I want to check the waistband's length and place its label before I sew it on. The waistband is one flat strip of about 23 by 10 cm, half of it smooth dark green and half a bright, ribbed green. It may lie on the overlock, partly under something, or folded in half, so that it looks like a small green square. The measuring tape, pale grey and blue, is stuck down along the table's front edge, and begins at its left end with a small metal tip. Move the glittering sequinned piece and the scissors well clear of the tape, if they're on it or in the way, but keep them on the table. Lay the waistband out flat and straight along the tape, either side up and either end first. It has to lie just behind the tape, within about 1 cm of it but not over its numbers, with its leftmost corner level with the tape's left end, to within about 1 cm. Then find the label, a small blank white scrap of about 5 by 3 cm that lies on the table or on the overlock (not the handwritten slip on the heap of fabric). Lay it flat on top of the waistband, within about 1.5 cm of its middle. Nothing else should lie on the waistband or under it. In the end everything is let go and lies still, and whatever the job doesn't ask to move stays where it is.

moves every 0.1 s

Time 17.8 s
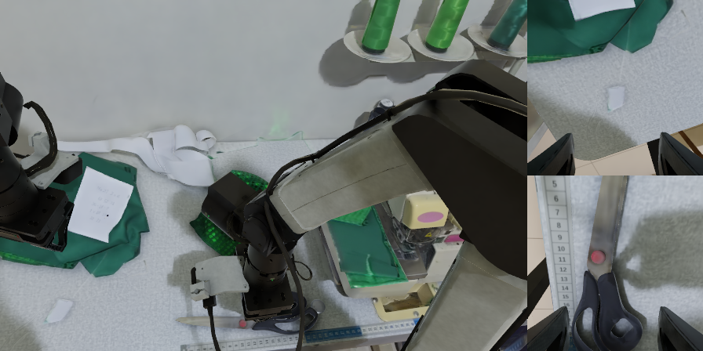C547 R512650319498600503478496598057 L435626326503600509598499479055

R507504493497498497500
R508504492497498497500
R508503492497499497500
R507503493497499497500
R506502494497500497500
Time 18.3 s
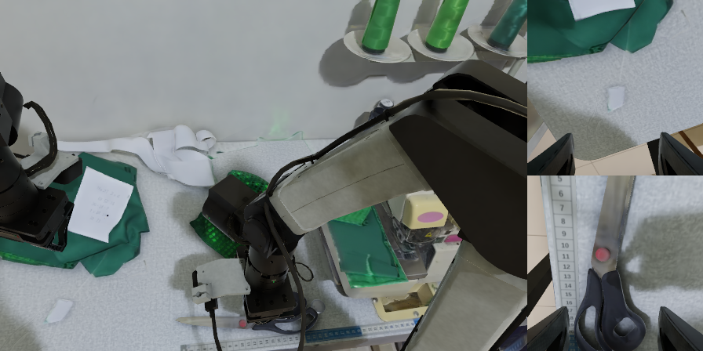C547 R513651318499600502477498597057 L435626326503600509598499479055

R504501496
R502500497
hold
hold
hold
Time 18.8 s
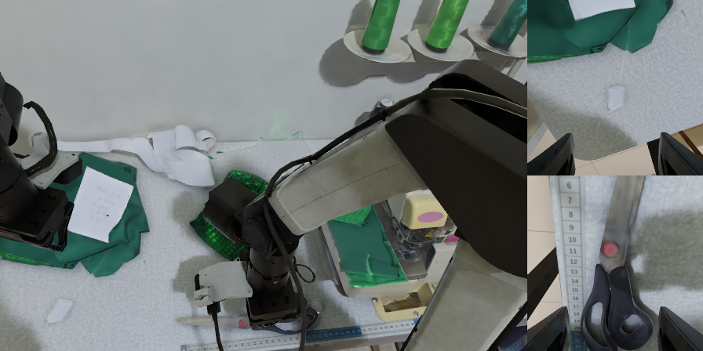C547 R514651317501600500477500597057 L435626326503600509598499479055

hold
R500515499
R503529499
R504537498
R500530502502500503500
R492520508504500505500
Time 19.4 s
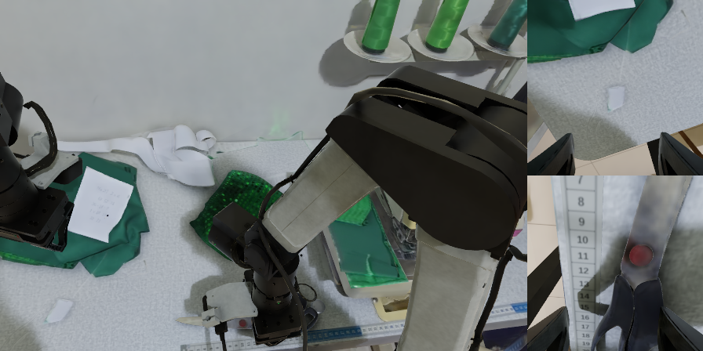C547 R518661314506600497477505597057 L435626326503600509598499479055

R489510511505500506500
R490510509504500505500
R490509509504500505460
R490509509504500505460
R492509503501500505462
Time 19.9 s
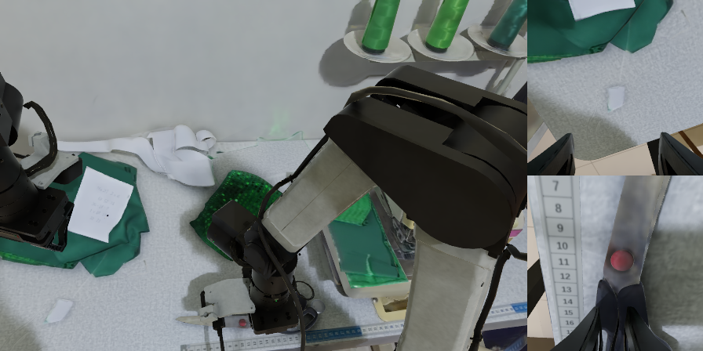C547 R517661316504600500477501597012 L435626326503600509598499479055

R495508500500500503482
R495509503501500504495
R496508502501500503500
R496508502501500503500
R496508501
R496496503
R496484505501500503500
R495472507
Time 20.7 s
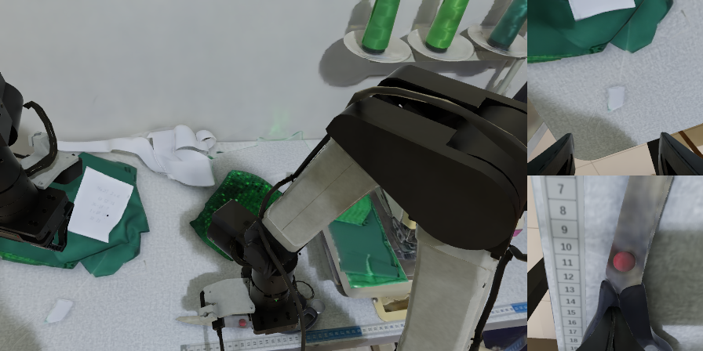C547 R516660316503600500477501597000 L435626326503600509598499479055

R494462510501500503500
R494469509
R498482505
R502493499
R501496500
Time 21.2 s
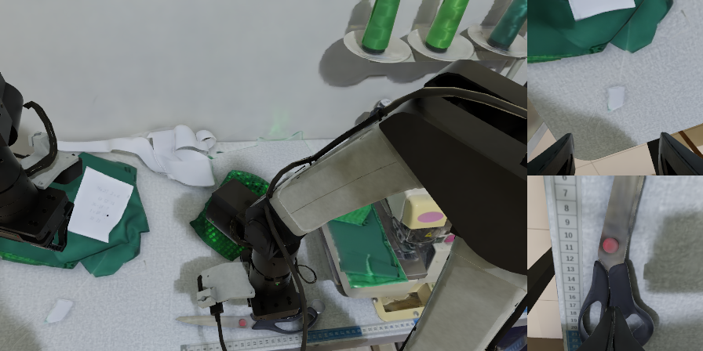C547 R515652318502600501477500597000 L435626326503600509598499479055

R498496502
R497496503
R496496504
R496496504
R496496504
